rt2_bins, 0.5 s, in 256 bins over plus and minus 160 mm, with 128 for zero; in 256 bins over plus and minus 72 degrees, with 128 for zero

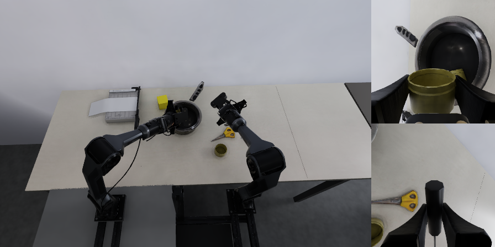R 374 -286 201, 51 -26 -82, 41 -76 50, 22. L 399 -16 173, 66 -32 -68, -72 -1 -70, 61. Camera -191 -31 1031, 53 -3 -85, -5 -100 0

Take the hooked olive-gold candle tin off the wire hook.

0 101 111 95 124 150 140 255 110 113 122 107 129 115 201
